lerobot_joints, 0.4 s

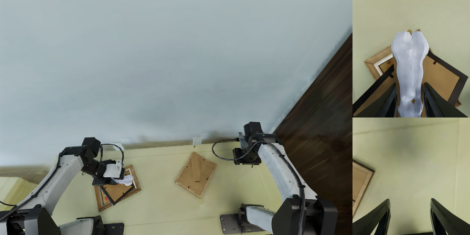R joints -7 73 56 -64 0 -2, 231 -339 117, 17 -2 -99, -9 -100 1, 54. L joints 0 76 53 -69 22 96, 195 248 100, -3 -37 -93, -100 9 0, 38. Camera -70 -22 822, 64 -3 -77, -7 -100 -1
{"right_j1.pos": -7.2, "right_j2.pos": 72.7, "right_j3.pos": 56.3, "right_j4.pos": -64.1, "right_j5.pos": 0.0, "right_j6.pos": -2.2, "right_grip.pos": 55, "left_j1.pos": 0.4, "left_j2.pos": 75.6, "left_j3.pos": 52.6, "left_j4.pos": -69.3, "left_j5.pos": 22.1, "left_j6.pos": 95.8, "left_grip.pos": 38}

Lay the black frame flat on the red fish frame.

{"right_j1.pos": -7.2, "right_j2.pos": 72.7, "right_j3.pos": 56.3, "right_j4.pos": -64.1, "right_j5.pos": 0.0, "right_j6.pos": -2.2, "right_grip.pos": 57, "left_j1.pos": 5.7, "left_j2.pos": 82.5, "left_j3.pos": 44.9, "left_j4.pos": -59.9, "left_j5.pos": 22.7, "left_j6.pos": 104.2, "left_grip.pos": 0}
